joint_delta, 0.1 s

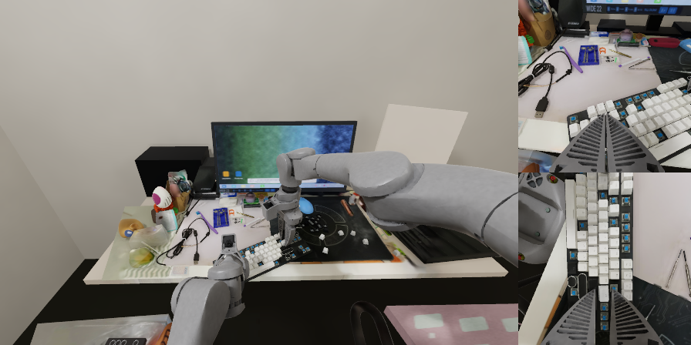R joints 33 1 -124 -27 27 1 69, 619 -72 38, 0 0 -100, 90 43 0, 24. L joints 64 -7 16 -126 -14 64 35, 531 120 38, 72 8 -69, 11 -99 0, 0. Base. Camera 45 25 668, 87 1 -50, 0 -100 -1

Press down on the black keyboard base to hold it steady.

R501499499498503501499506 B500500500
